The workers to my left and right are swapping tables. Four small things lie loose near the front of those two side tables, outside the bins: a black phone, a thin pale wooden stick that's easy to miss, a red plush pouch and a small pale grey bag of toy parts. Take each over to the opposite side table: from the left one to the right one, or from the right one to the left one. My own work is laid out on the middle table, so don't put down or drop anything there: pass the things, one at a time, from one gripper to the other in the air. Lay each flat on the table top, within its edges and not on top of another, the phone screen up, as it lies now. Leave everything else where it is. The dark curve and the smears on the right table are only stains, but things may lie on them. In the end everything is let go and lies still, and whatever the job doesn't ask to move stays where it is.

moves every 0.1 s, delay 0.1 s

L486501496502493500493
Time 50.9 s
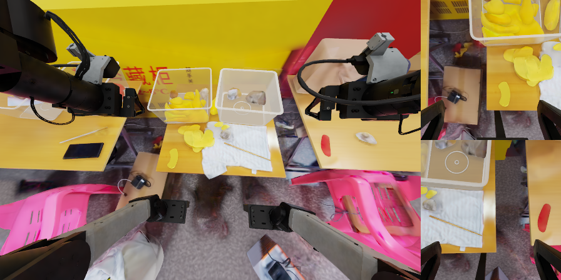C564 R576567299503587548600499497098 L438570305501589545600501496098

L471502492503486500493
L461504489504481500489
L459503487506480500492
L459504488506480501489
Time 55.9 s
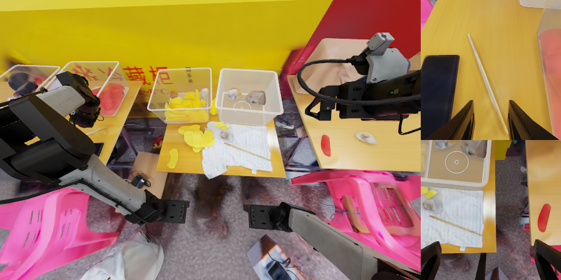C564 R576567299503588548600499497098 L353613323424565496496501600037

L473525487502492502500
L471532480500490501506
L473532479499491500506
L478531481499492499500
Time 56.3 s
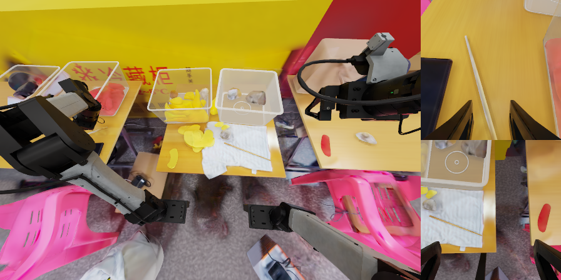C564 R576567299503588548600499497098 L345620323422562494489496599041

L486521486499494499500
L490517489499496499500
L491514492499497499500
L492515492499497498500
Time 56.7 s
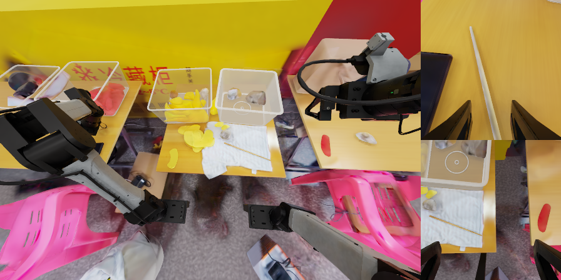C564 R576567299503588548600499497098 L342627321423563490485498599042

L493518490498497498500
L495520490497498497500
L496522489497498496500
L497524489496498496500
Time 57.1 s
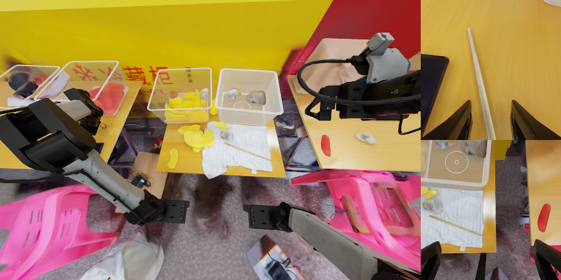C564 R576567299503588548600499497098 L340628321423562489483496599042

L498526489496498495500
L499528489495498495500
L500527489495499495500
L501526488495499495500
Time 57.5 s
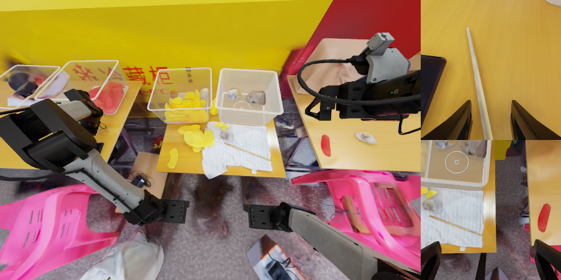C564 R576567299503588548600499497098 L339629321423562489482496598042

L502524488495499495500
L503524488495499495500
L503524488495499495500
L503524488495499495500
L503522489495499495500
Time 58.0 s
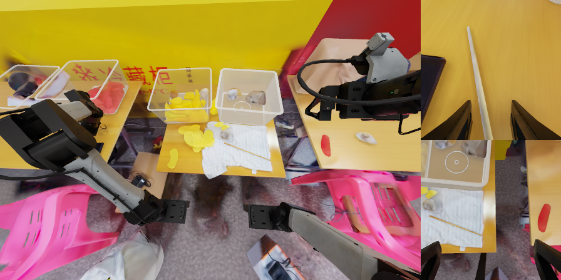C564 R576567299503588548600499497098 L338630321423563488482496598042

L504519492496500495500
L504519492497500496500
L504518493497500496500
L504518493497500496500
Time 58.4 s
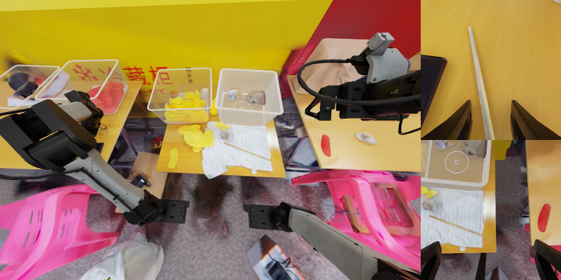C564 R576567299503588548600499497098 L338631320423562487481497598042

L504518494497501495500
L505517495498501495500
L505517495498501495500
L504517494497501496500
L504516494497501496500
L504516495498501496500
L504516495498501496500
L504515496498501496500
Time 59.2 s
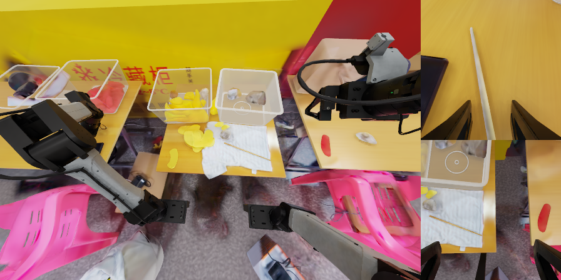C564 R576567299503588548600499497098 L338631320422562487481497598042

L504515496498501496500
L504515496498501496500
L504515496498501496500
L504515496498501496500
L504515496498501496500
L504515496498501496500
L504515496498501496500
L504515496498501496500
L504515496498501496460
L504515496498501496460
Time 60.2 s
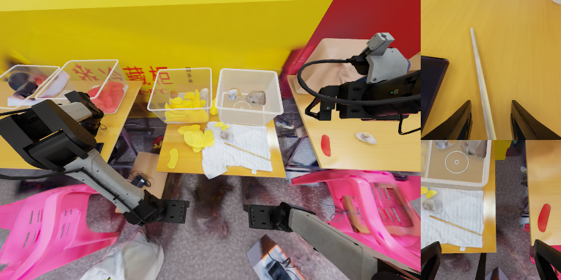C564 R576567299503588548600499497098 L337631319422561485480498598029

L506514501500502495484
L508515505501504494500
L507514506501504494500
L507514506501504494500
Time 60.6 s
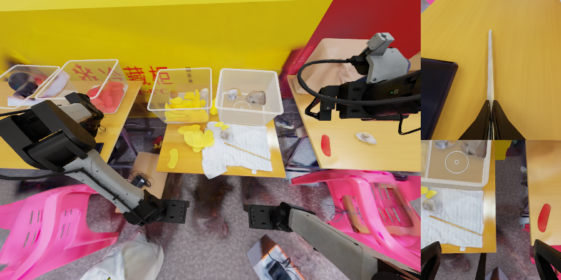C564 R576567299503588548600499497098 L337631317422560482478500598005

L507514505501504494496
L508515505501504494496
L508515505501504494496
L507514506501504494496
L507513506502504494496
L507514506502504494496
L507514506501504494496
L507513506502504494496
L507514506501504494496
L508514505501504494496
L508514505501504494496
L507514505501504494496
L507513506502504494496
R495500500501496500495 L507498506503504496496
R489500501502492500495 L507483506505504499496
R485500501503489500500 L507469506507504502496
R486497501503491500500 L506468507507504502496
R486495500504491501500 L505455508509505504496
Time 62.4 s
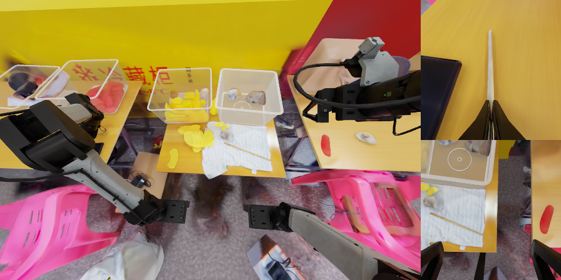C564 R574569299501588548600499501094 L338631316422560482478500598005

R486495500504490501500 L505440509511506506496
R486495500505490501500 L504430509512507508496
R484495501505489501492 L508422507513512509496
R487495500504491501492 L505425508513511510496
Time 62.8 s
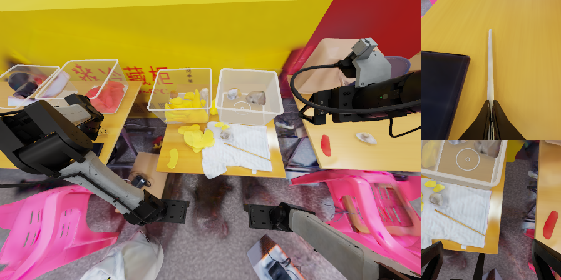C564 R571569300496587549600499509092 L341630314424563485481501598005

R490496500503494501500 L499427511512508511496
R494496500503496500500 L493431513512504512496
R490496500504493501500 L500425506512509512496
R491495500504494501495 L500424506513508513496
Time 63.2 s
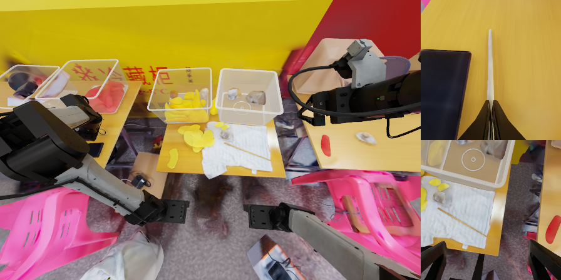C564 R570569300494587549599499513086 L344628313424565491489500599005

R491495500503495501495 L496423507512506513496
R493495500503496500500 L492426512512503514496
R490496501504493501500 L503429504512510512496
R486496501504491501500 L514426497512518511496
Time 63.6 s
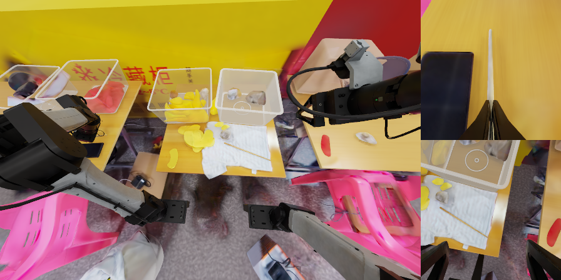C564 R568569300492586550599499517082 L346626312424565496494499600005

R487496500504492501500 L510424499511516511496
R490495500504494501500 L500424508512511513496
R489495500504492501500 L506430508511515512496
R485496500504490501500 L518434499510520511496
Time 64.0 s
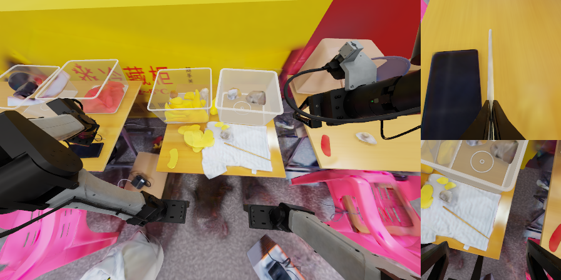C564 R566569300489586550598499522082 L351622308425566507507497600005

R486496500504491501492 L513430501511517512496
R490496500504494501492 L502428510512512513496
R489496500504492501500 L508432510511515513496
R485496500504490502500 L519435502511520511496
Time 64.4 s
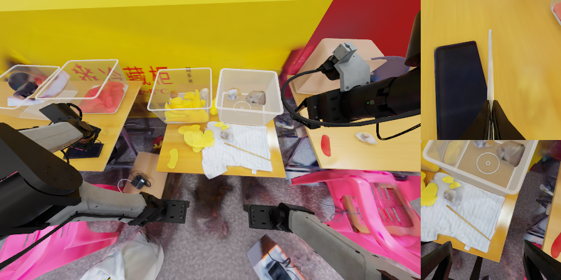C564 R564569300486585551596499528074 L357620305429568518521496598005

R482497500505487502495 L527429499511525512496
R485496500504490502495 L516428506512520514496
R484496499504490502500 L520434507511522513496
R483496500505489502495 L526441505510525511496
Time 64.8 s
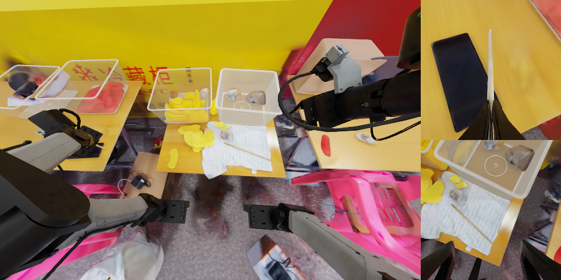C564 R560570301481584550593500536070 L365616302434568532538493592005

R481498500505487502495 L533439502510528511496
R480498499505486502494 L535435505511530513496
R480498499505486502500 L536437506512531514496
R480497499505486503494 L538440507511532513496
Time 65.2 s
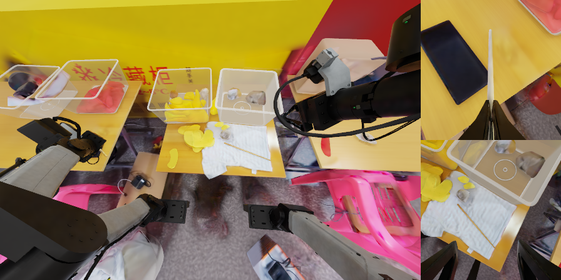C564 R556571301475583550589500545063 L376614298447571547557490581005

R480497499505486503495 L539443507511532513496
R480498499505486503493 L540443509512533514496
R480498499505486503495 L541444508512533515496
R480498499504486503494 L541446508512533516496
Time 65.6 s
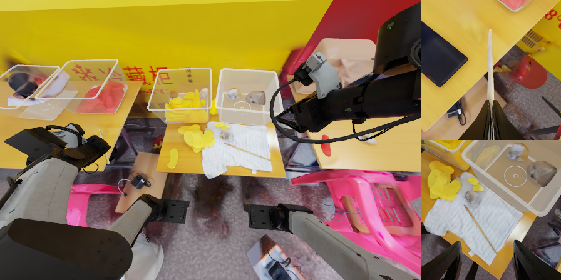C564 R552572301468581548583500555054 L390612296465572560577485562005

R480498499505486503500 L541447508513533516496
R480499499504486504494 L541449508513532516496
R480501499504486504495 L542450508513532516496
R479500499504485504493 L542451508514532517496
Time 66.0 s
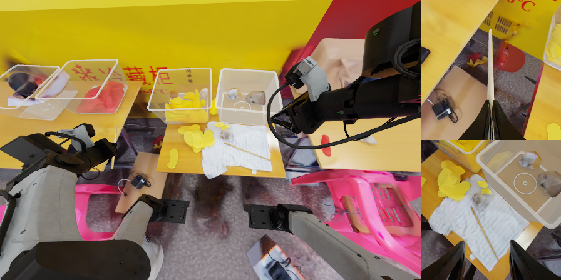C564 R547573301461579546576500565046 L404610295487571569591481538005

R479501499503485504495 L541450509515532518496
R480502500503485504494 L541450510516533518496
R480503501503486504500 L541450511516533518496
R480503501503486504500 L541449513517533519496
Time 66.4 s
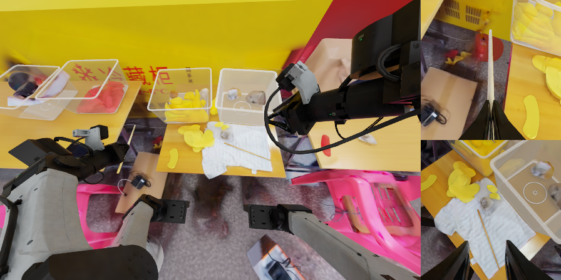C564 R542574301453578542568501574038 L418610293509571570596476512005

R480503500503486504500 L539447514519533520496
R481504500503486504500 L539449513519532519496
R481504500502486504500 L540451512520532518496
R481504499502485504500 L540453512520531517496
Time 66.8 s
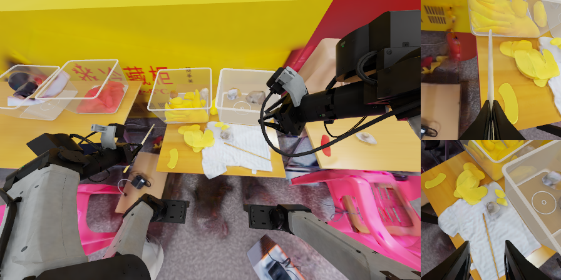C564 R538576301447576538559501581037 L432608294530569566595475482005

R481504500503485505500 L540455512520531515496
R481504499503485505500 L540457512520530514496
R481503499503486505500 L540459512520530512496
R481504499502486505500 L541460512520529511496
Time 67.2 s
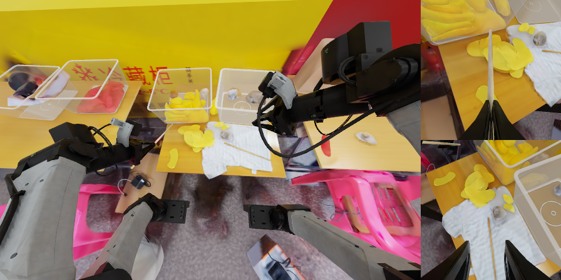C564 R534578302442575532550501587037 L445606294546568558588478457005

R481504499502486505500 L541461512520529510496
R481505499502486505500 L541461512521529508496
R481505499502486505500 L541461512521528507496
R482505499502486505500 L542461512521528505496
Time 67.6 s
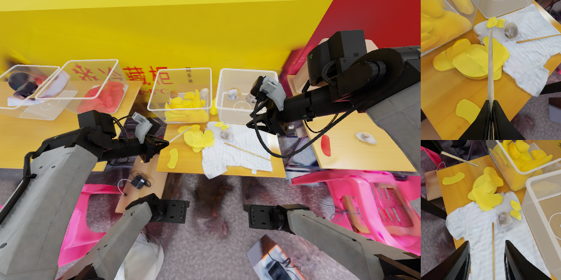C564 R530580302437573525539502592037 L458606295560568543571479433005

R482505499502486506500 L543461512521528504496
R482505499502485506500 L543461513522528503496
R482505499502485506500 L543461514522528502496
R483505499502486506500 L544460515523528500496
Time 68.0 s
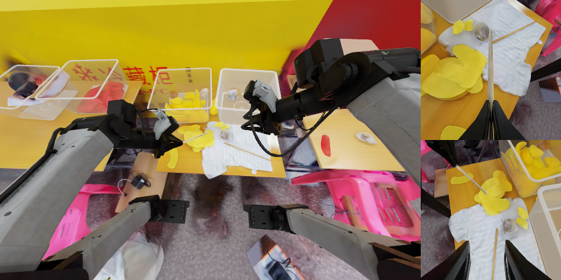C564 R526584302432571517526502597037 L473606295570568521547479414005

R483504498502486506500 L544460515523528498496
R484503497502487506500 L543460514523526497496
R485502498502488506500 L539460514522523496496
R487501498502489505500 L535459512521519496496
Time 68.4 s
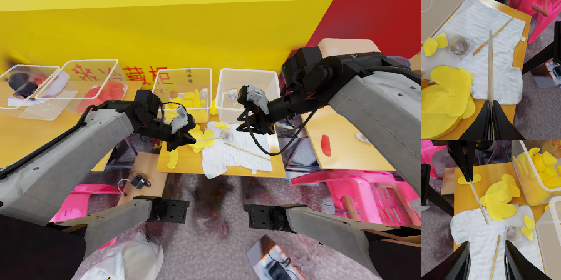C564 R522587302428569509514502599037 L485607297573568503522481405005

R490498497501492504500 L524459511521513495496
R490497498501493504500 L522459510520510495496
R491495499502494505500 L521459510520508495496
R491495500501494505500 L523459510519508495496
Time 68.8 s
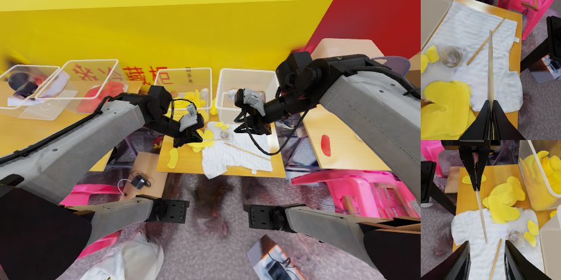C564 R520589302427568504508502600037 L491607298573568496511482402005

R492495500501495504500 L520460511518507495496
R492494500501495504500 L519460513518506494496
R491493500502495504500 L518460512518505494496
R491492501502495504500 L519459511519505494496
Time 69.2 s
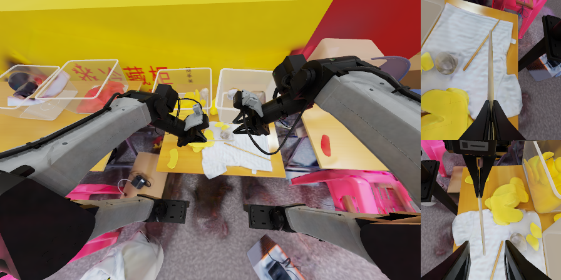C564 R520590302426568502505503600037 L495607298573568493507482402005

R492492501502496504500 L519458511519505494496
R493491502502497504500 L516458511518504494496
R493490502502497504500 L513459511517503494496
R494490502502498504500 L511459511517503494496
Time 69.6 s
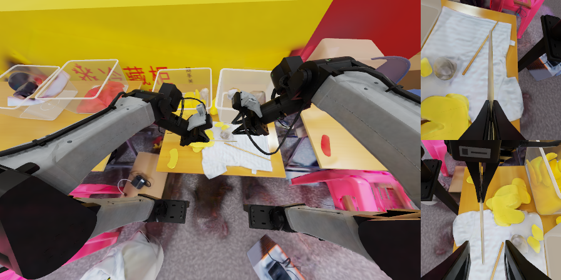C564 R519591301426567500502503600037 L497607298573568491504483402005

R494490502502498504500 L511459511518503494496
R495492501502498503500 L511459510518503494496
R497494500 L511459510518503494496
R498498500 L508463507515502495496
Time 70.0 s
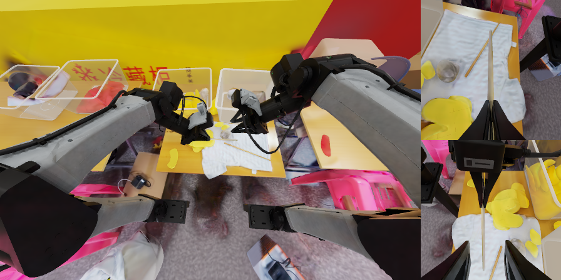C564 R518589302424565500500501600037 L498605300573567493503486401005

L505469503512502496496
L503479500508501497496
L502489499504501498496
L501496499
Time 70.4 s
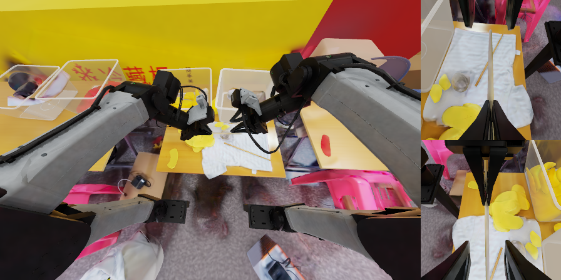C564 R517588302424565499500501600037 L500597301576565499501497400005

hold
hold
R498510499
R497519499
R498521497
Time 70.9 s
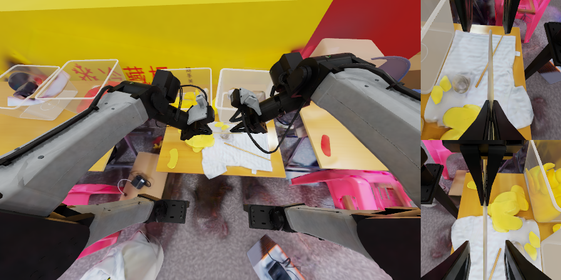C564 R517589302424565500499499600037 L500597301576565499501498400005

R497522493496501499500
R495521494497502500500
R495521493497502499500
R498515492496502499500
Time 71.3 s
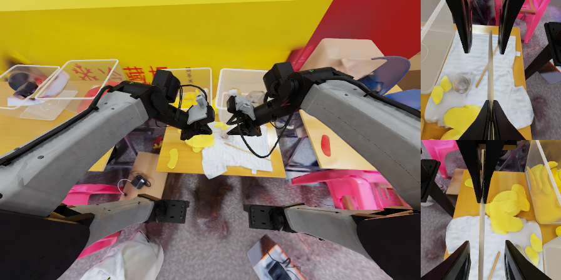C564 R514595303423564499498499600037 L500597301576565499501498400005

R498509493497502499500
R497508495
R495508494
R495509494498502499500
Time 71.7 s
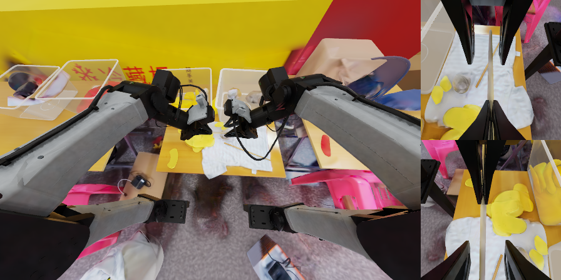C564 R512597302423564499498500600037 L500597301576565499501498400005

R495509494498502499500
R497508494498502498500
R500506494498502498500
R503505495498502498500
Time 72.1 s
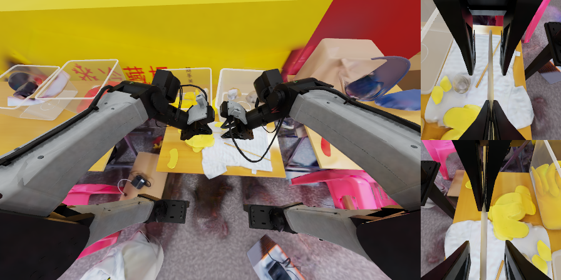C564 R510598302423563498498500600037 L500597301576565499501498400005

R504505496499502498500
R504505496499502498500
R504505496499502498500
R503503497
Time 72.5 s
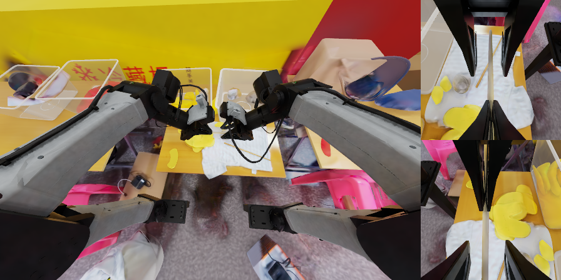C564 R510599301423564498498502600037 L500597301576565499501498400005

R502501499500502499462
R501500500501501500462
R501501500500500500488
R500501499500500500495
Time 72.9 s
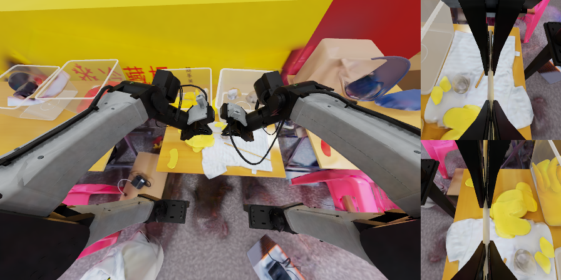C564 R510600301424565499500501600005 L500597301576565499501498400005

R500501499500500500495
R500501499500500500495
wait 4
L499501501500499500527
L499501501500499500527
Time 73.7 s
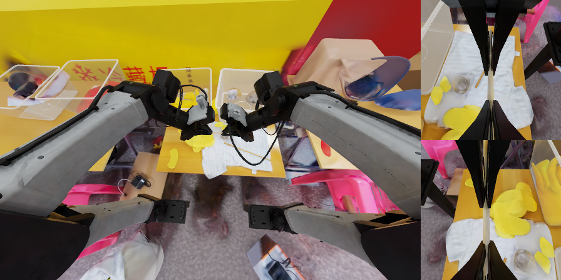C564 R510600301424565499500501600005 L500597301576565499500498400009

L499501501500499500517
R500498501
R500498501
R500498501
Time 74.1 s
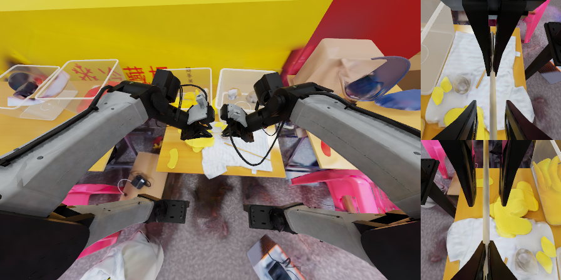C564 R511600300424565499500502600005 L500596301576565499501498400031

R508499501 L494491499499500497500
R515499501 L489481499499500494500
R527500502501502500495 L488475501501500492509
R535499504502504501495 L490473503504502491509
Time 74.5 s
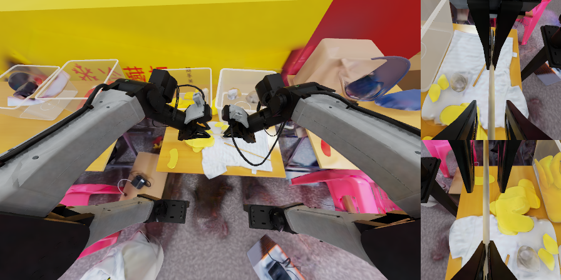C564 R513601300425566498501503600005 L498594300578563499502495400033

R539498502503510502495 L495481501504503493527
R538497499504514502495 L498488501504502495523
R538497496502519502495 L499493501503502497524
R537497498502522502495 L499495500501501498514
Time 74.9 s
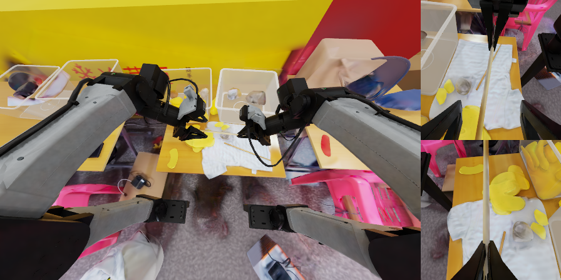C564 R525601300425566507511503599005 L496589301581559499502497400062

R538499498499524502495 L499496501502501499506
R538501498498526502495 L499496501
R539502499498526502495 L499497501
R540503498497527501495 L499498501
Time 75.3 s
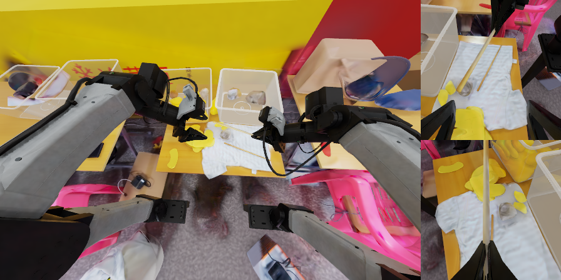C564 R539600299430564530538499592005 L496588301581558500501498400076

R541504499497527501495
R541504499497527501495
R541505499497527502495
R541505498497527502495
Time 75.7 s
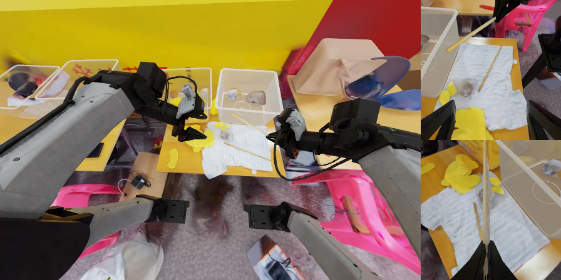C564 R552600298441564549563499577005 L496588301582558500500499400076

R542505498497527502495
R542505498497527502495
R542506498497527502495
R542507498497527502495
